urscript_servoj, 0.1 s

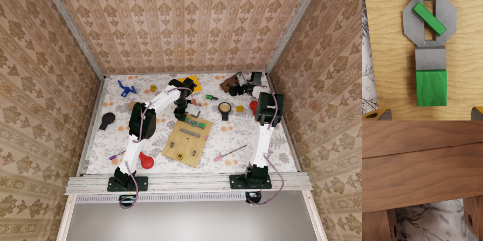R joints -10 142 103 -8 -30 -28, 607 -332 12, 66 38 -65, 50 -87 0, 82. L joints -36 134 120 -73 10 77, 360 9 73, -8 -17 -98, -92 39 0, 48. Camera -169 16 958, 49 2 -87, -1 -100 -3
servoj([-0.1753, 2.4795, 1.7950, -0.1446, -0.5213, -0.4927]) # right
rq_move(30) # right
servoj([-0.6294, 2.3372, 2.0916, -1.2773, 0.1774, 1.3426]) # left
rq_move(123) # left

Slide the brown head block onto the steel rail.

servoj([-0.1795, 2.4667, 1.7815, -0.1428, -0.5192, -0.4928]) # right
rq_move(28) # right
rq_move(120) # left
